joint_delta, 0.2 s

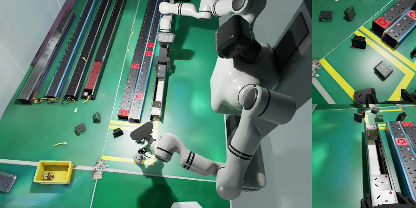R joints 28 90 -86 -43 -101 -90 71, 322 -262 70, 1 57 -82, 100 -1 0, 61. L joints -13 -93 99 93 124 75 211, 346 226 71, 27 -33 -91, -74 -67 2, 61. Camera 262 546 1014, 6 -51 -86, -99 -11 0

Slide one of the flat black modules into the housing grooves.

R500500500500500500500460 L524501491500525484473501
